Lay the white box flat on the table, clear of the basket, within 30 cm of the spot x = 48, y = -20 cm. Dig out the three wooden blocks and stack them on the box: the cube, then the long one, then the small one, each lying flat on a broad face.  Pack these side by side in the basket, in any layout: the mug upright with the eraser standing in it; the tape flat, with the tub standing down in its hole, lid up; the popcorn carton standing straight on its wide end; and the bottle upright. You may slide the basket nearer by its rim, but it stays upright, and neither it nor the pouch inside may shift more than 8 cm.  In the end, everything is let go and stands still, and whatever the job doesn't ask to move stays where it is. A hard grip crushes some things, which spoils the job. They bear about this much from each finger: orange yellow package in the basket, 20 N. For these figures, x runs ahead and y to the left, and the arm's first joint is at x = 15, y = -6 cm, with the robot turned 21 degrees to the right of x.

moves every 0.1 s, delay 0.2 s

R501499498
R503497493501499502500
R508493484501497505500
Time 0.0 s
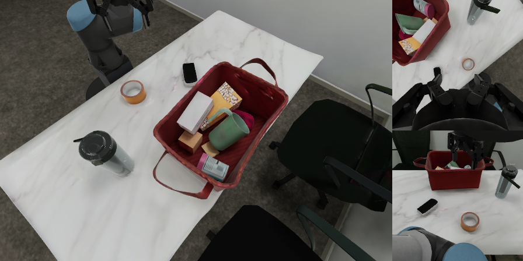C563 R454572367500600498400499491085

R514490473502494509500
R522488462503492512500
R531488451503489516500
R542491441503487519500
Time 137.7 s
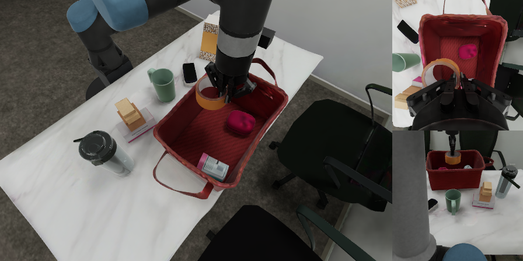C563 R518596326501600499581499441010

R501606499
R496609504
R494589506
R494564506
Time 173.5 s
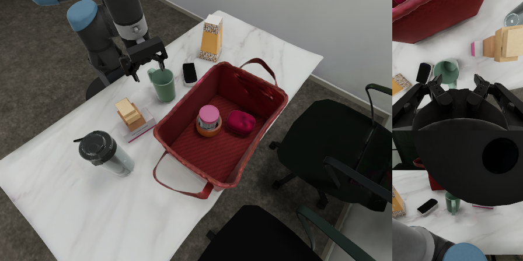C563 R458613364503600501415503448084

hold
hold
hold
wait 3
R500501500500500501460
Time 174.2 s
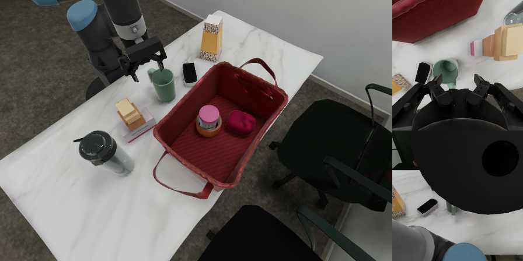C563 R457613364504600501415503448084

R500502500500500501460
R501503499500500501460
R501503499
R501504499500500500460
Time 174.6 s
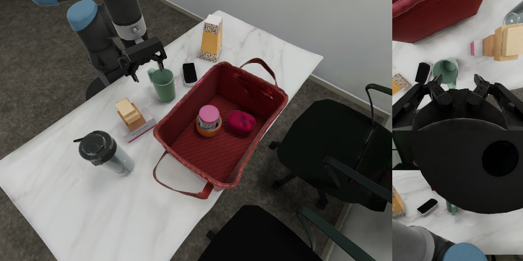C563 R457613364503600501415503448071

R501504499500500500470
R501504499500500500482
R501505500500500500482
R500507500500500500492
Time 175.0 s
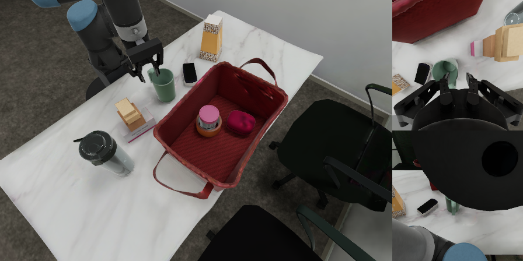C563 R458614364503600501415503448034

R500509501
R500511501
R500512501
R501512501
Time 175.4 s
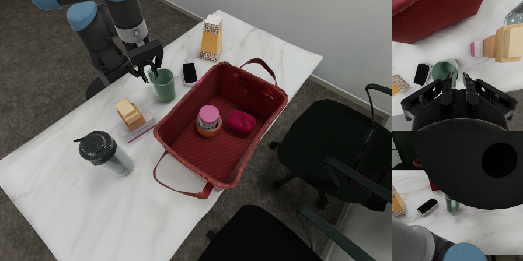C563 R458615364503600501415503448026

R501511501
R501510501
R500510501
R500509501
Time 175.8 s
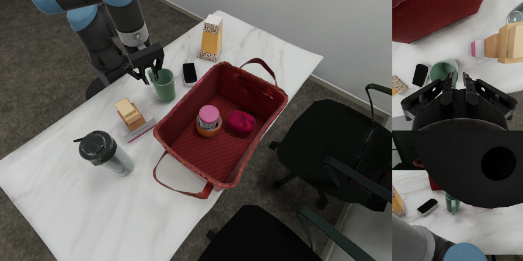C563 R458618364503600501415503448026

R500508502
R500507502
R500507501
R500506501
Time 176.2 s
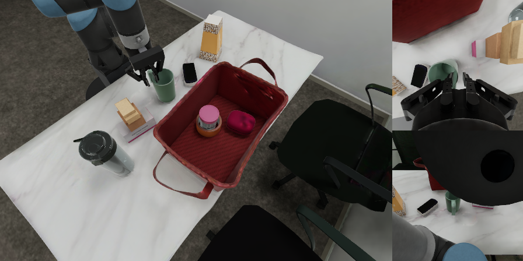C563 R458620364503600501415503448026

R500506501
R500506501
R500505501
R500505501
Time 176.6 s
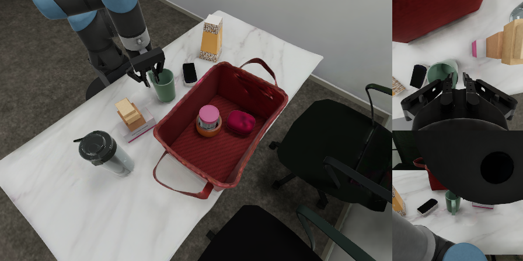C563 R458621364503600501415503448026

R500505501
R500505502
R500506502
R500506502
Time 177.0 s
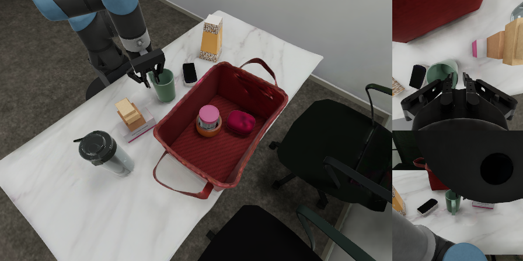C563 R458622364503600501415503448026

R501505501
R501504501
R501503501
R500502501
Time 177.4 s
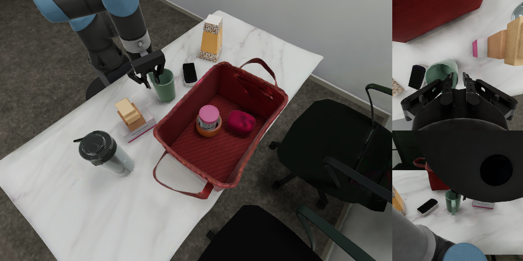C563 R458623364503600501415503448026

R500502501
hold
hold
hold
hold
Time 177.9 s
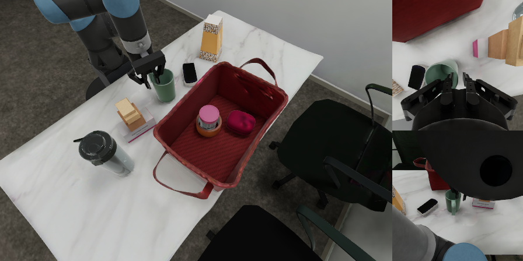C563 R458623364503600501415503448026

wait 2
R500499500500500500474
R500499500500500500474
R500499500500500500474
hold
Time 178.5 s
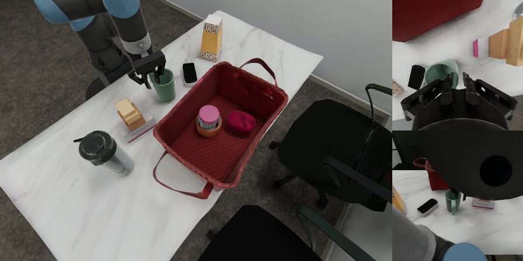C563 R458623364503600501415503448026

R500499500500500500486
R500499500500500500494
R500499500500500500494
R500499500500500500494
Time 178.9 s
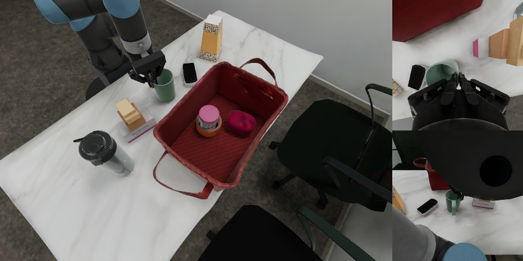C563 R458623365503600501415503448006

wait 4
R500487499
R500475499
R500463499
R500455499
R504448493500504500494
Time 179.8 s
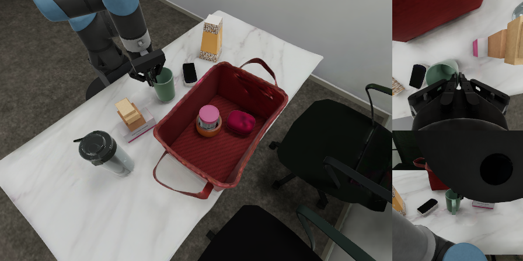C563 R458618364503600501415503448006

R509443488500509500494
R514439480500514500494
R519437474500517500494
R522435469500518500494
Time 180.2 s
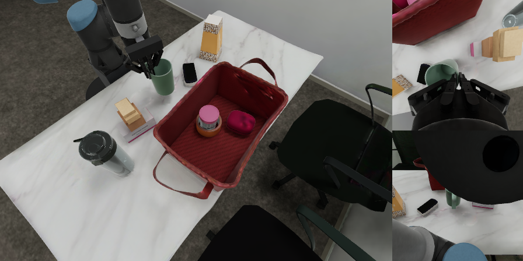C563 R459607362503600501413503452006

R525435465500519500494
R527435462500519500494
R529435460500520500494
R530436458500520500494
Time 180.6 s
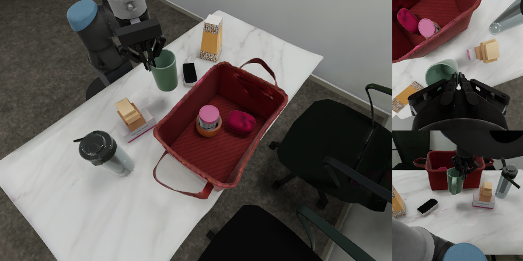C563 R465591355503600501406503465006

R531436456500520500494
R532436455500520500494
R533437453500520500494
R534437452500520500494
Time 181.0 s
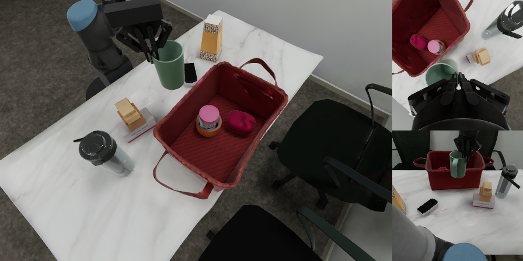C563 R472576345504600500402504482006

R535437451500519500494
R535437450500519500494
R536437449500519500494
R528453460500515500494
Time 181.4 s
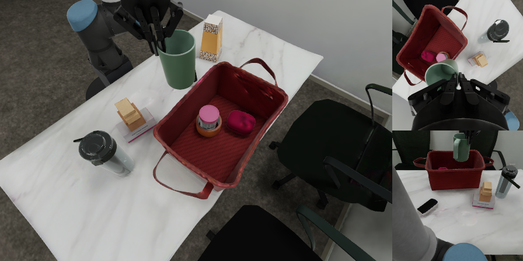C563 R480560333504600499400504498006

R519468472500510500494
R511483484501506500494
R506493491501503500494
R503498495
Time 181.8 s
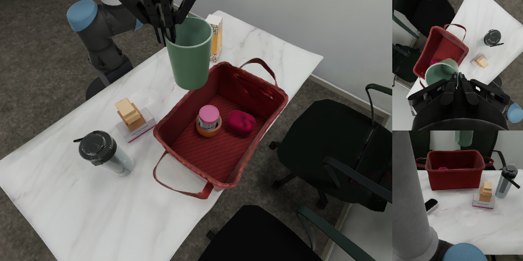C563 R486548324504600498401504510006

R502501497
R501502498
R500502499
hold
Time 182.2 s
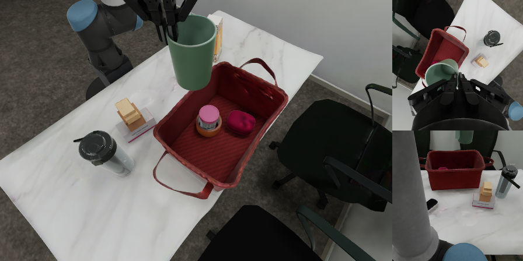C563 R487548323504600499401504511006

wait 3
R503508496
R511527483
R523556465
R534590448
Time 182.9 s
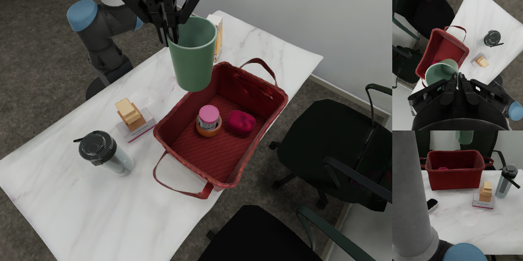C563 R487549323504600499401504511006

R543623437
R536605450
R537621451500500501494
R534631457
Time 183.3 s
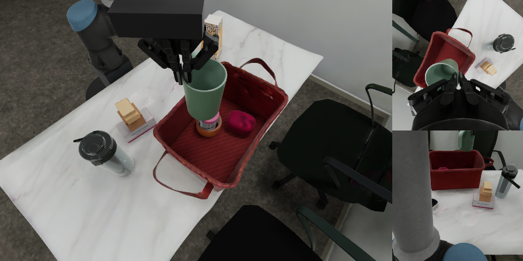C563 R496573308504600499401504511006

R526606468
R524611473
R520603480
R516587486
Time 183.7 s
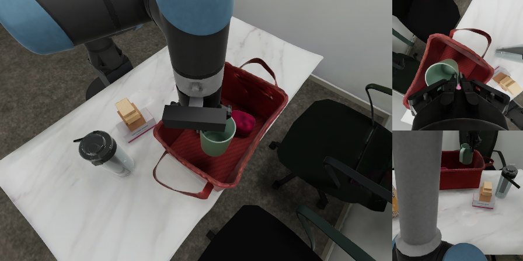C563 R502597300504600499401504511006

R511563491
R506539496
R503522499
R502511500
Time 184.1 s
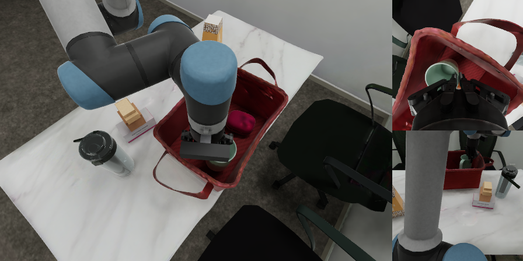C563 R506617296503600499401504511006

R501506501
R501503501
R501502501
hold
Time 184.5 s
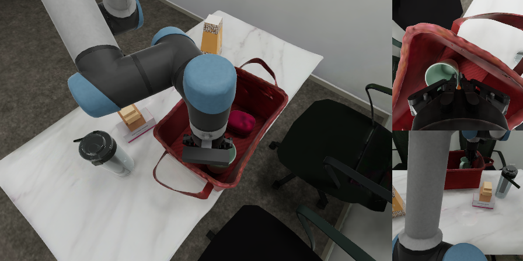C563 R506619296503600499401503511006

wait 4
R499500500
R499501500
hold
R499502500
R499503499
R500503499
R499503499
R499503499
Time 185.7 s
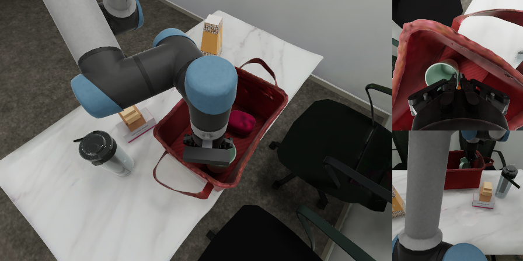C563 R506620296503600499401503511006

R499503499
R499503499
R499504499
R499503499
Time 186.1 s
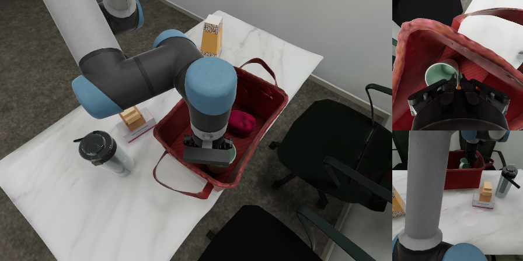C563 R506621296503600499401503511006

R499503500
R499503500
R499503500
R499503500
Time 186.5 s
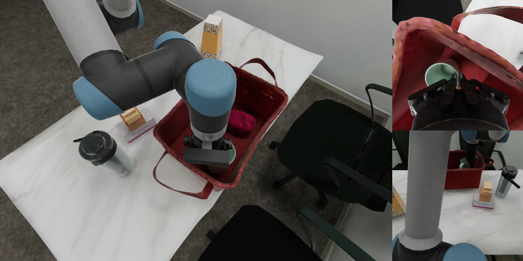C563 R506621296503600499401503511006

R499503499
R499503499
R499503499
R500500500
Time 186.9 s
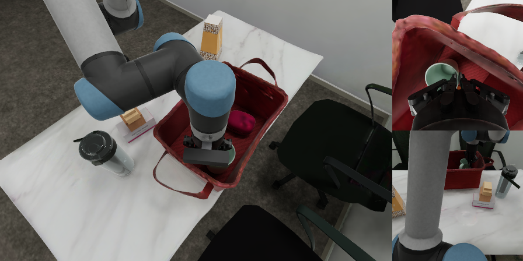C563 R506622296503600499401503511006

hold
R500499500
hold
R500499500500500500540
R500499500500500500540
R500499500500500500540
R500499500500500500540
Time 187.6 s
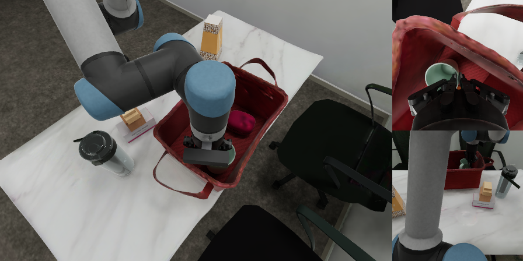C563 R506622296503600499401503511011

R500499500500500500540
R500499500500500500540
R500499500500500500531
R500499500500500500531
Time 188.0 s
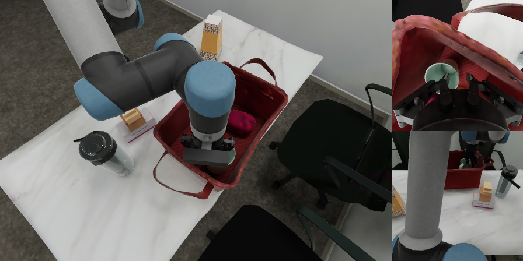C563 R506622297503600499401503511050

R500499500500500500523
R500499499500500500510
hold
hold
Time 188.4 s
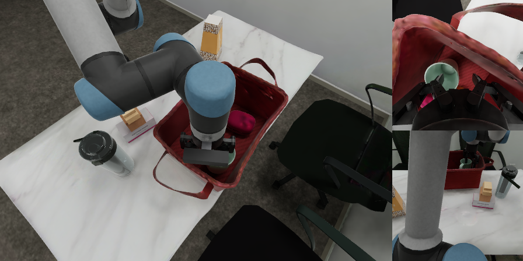C563 R506622297503600499401503511076

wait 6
R500485501
R500471501
R500456501
R500445500
R501439513499492500500
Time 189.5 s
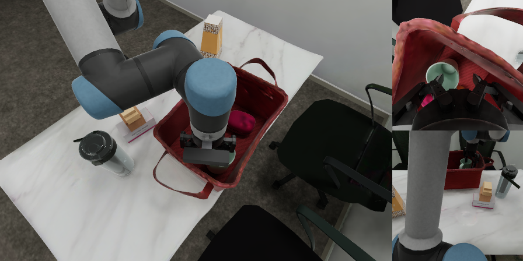C563 R506618297503600500401503511077

R502436526499484500500
R502450525499484500500
R502465521499487500500
R501478513499492500500
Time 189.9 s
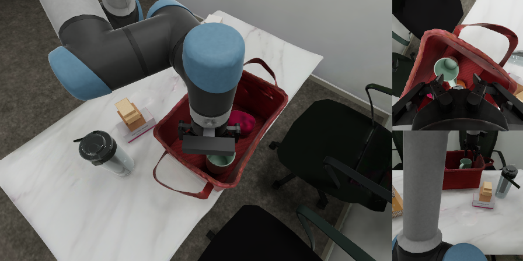C563 R506604300503600500400503502077

R501488508499496500500
R501493504
R501495503
R500497502
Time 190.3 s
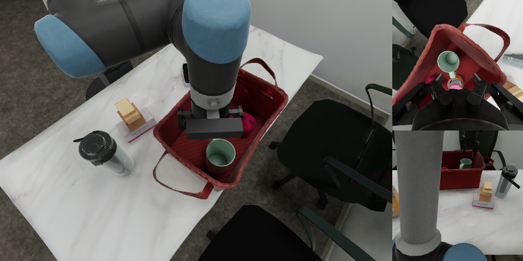C563 R506600302503600499400503497077

R500498501
hold
hold
R500502500
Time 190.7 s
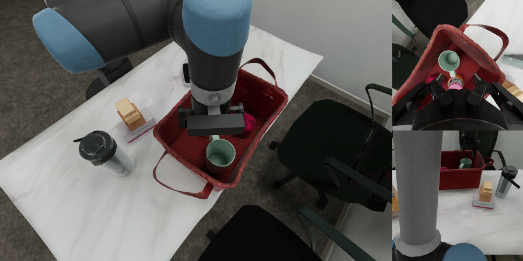C563 R506599303503600499400503497077

R500502500
R500502500
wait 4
R505501509501497500500
R518500533500491500500
R535499570500482500500
R551497615500471501500
R545496603500474500500
R548495636500466501500
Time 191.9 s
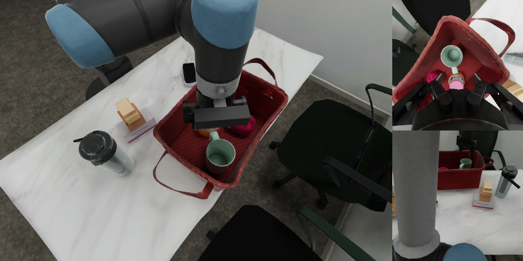C563 R511600313502600499401502488077

R534495605499474500500
R532496638499465500500
R522496608499473500500
R517498643499464500500
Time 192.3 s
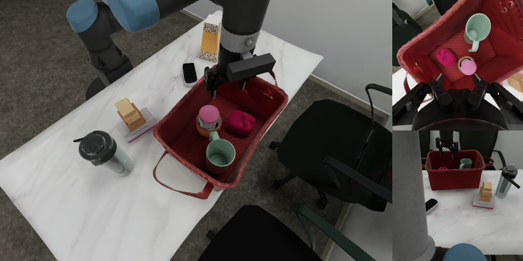C563 R523599346502600500408502461077

R510498611499472500500
R502499641499464500500
R498499608499472500500
R487501633499465500500
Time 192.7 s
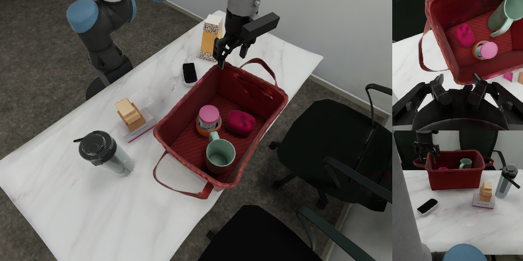C563 R527599372501600500419501441077

R487500601499473500500
R477502617499468500500
R468503620499467500500
R463504616499467500500
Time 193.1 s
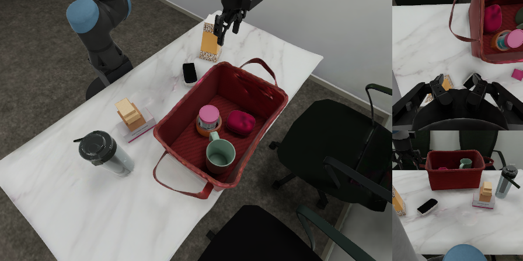C563 R524600404501600500439501420077

R466504596499472500500
R474502565499480500500
R484500538500488500500
R491499519500493500500
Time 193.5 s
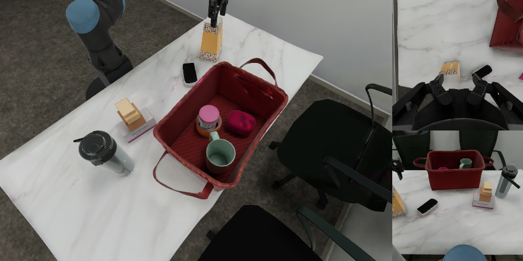C563 R517601428500600500460500409077

R496498509500497500500
R498498504
R499498502
R499498501
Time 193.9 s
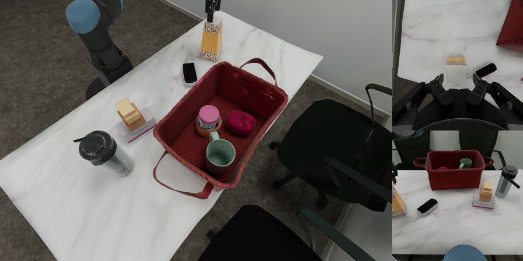C563 R515601431500600500463500407077

hold
hold
hold
hold
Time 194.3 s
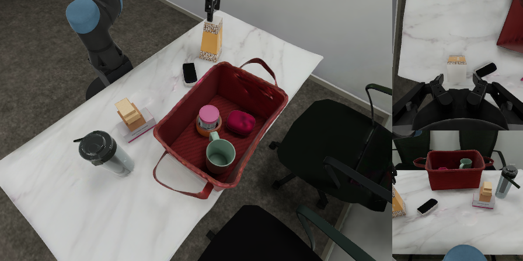C563 R515601431500600500463500407077

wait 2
R502505501
R504509503
R504509503
R504512503
R503513502
R502514502
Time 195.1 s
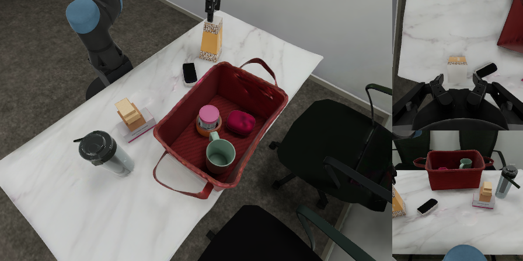C563 R516602432500600500463500407077

R501515501
R501514501
R501514501
R501513500
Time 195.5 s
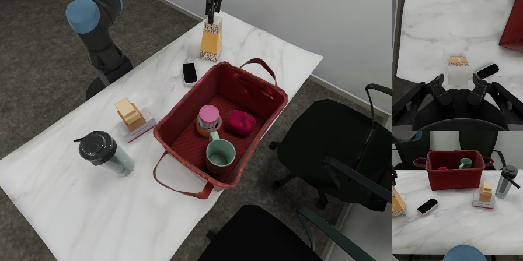C563 R516605432501600500463500407077

R500512500
R500511500
R500510500
R501509500
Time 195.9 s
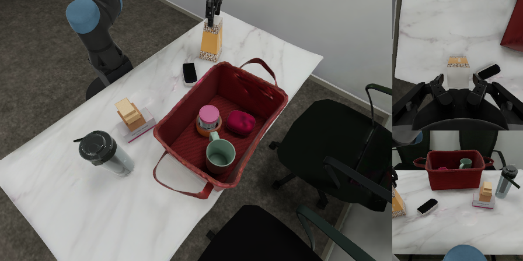C563 R516607432501600500463500407077

R501508500
R501508500
R501507500
R501507500
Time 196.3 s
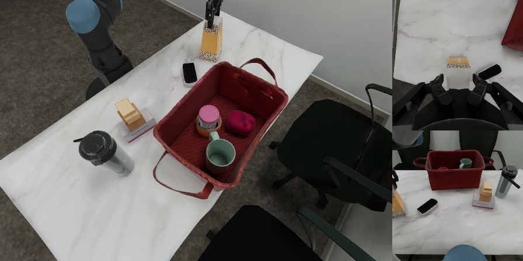C563 R516609432501600500463500407077

R501507500
R500507500
R500507500
R500507500
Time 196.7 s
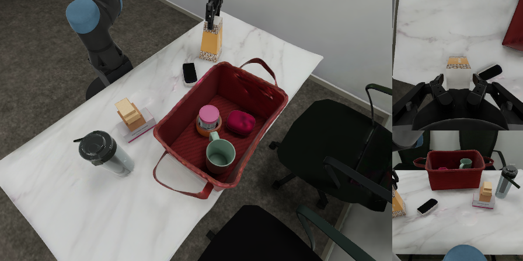C563 R516610432501600500463500407077

R501507500
R501506500
R501506500
R501506500
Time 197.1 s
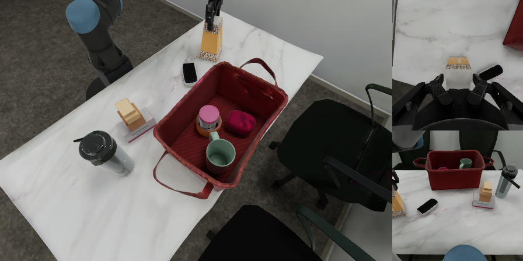C563 R516611432501600500463500407077

R500505500
R500504500
R500504500
R501503500
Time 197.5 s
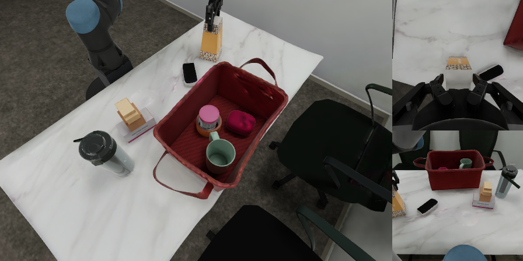C563 R516612432500600500463500407077

R501503500
R501502500
hold
hold
hold
